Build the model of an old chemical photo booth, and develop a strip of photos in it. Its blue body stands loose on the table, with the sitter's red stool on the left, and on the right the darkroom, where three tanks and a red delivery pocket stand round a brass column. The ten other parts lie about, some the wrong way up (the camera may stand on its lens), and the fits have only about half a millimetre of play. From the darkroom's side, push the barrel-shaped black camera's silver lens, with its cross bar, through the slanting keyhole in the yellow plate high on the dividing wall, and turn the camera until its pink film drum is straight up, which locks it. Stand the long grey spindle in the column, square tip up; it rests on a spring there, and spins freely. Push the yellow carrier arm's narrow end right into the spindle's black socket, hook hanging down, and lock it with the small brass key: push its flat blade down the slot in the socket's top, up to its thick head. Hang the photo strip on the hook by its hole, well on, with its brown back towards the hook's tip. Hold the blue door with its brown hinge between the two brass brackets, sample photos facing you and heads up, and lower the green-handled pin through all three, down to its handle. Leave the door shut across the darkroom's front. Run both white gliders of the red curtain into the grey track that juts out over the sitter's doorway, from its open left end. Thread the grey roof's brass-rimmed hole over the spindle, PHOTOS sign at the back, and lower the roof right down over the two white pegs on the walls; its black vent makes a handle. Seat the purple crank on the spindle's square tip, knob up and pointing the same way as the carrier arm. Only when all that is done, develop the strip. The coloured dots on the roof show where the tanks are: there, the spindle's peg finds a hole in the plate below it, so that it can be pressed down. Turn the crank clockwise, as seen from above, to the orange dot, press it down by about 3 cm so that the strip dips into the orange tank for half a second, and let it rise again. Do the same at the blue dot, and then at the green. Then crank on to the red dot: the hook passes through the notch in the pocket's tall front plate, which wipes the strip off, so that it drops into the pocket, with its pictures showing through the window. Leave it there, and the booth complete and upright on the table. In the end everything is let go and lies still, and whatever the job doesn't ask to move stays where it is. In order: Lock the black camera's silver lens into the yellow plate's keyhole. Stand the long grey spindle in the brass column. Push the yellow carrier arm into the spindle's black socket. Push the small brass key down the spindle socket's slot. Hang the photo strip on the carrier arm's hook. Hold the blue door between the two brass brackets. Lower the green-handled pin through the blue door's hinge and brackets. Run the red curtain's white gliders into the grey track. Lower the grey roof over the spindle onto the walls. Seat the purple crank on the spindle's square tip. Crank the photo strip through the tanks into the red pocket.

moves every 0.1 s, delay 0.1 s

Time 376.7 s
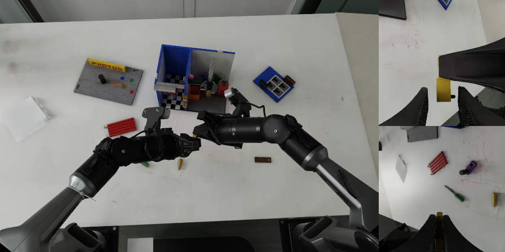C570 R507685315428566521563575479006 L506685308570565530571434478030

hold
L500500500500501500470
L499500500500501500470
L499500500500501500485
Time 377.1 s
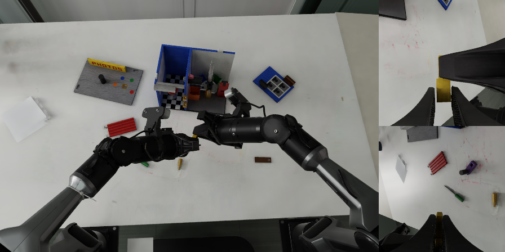C570 R507685315428566521563575479006 L506685308570565531571434478014

L500500499500501500488
L500500499500501500488
L500500499500501500488
hold
hold
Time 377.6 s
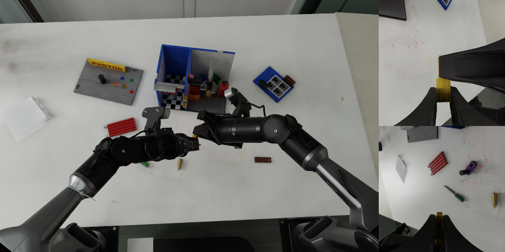C570 R507685315428566521563575479006 L506685308570565531571434477013

hold
hold
R500500500500500500514
R500500500500500500511
R500500500500500500507
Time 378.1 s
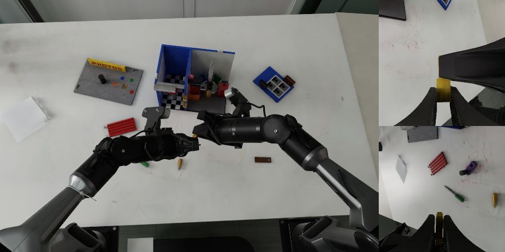C570 R507685315428566521563575479013 L506685308570565530571434477013

hold
hold
hold
R503498499
R505497497
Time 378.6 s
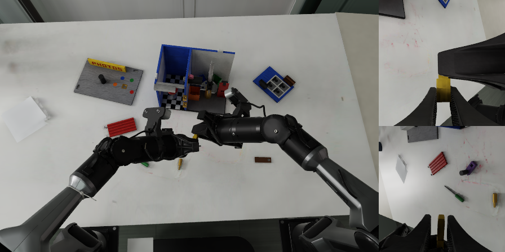C570 R507685315428566521563575479017 L506685307570565529571434476013

R507495496499499499500
R509494495
R513492494
R516489495
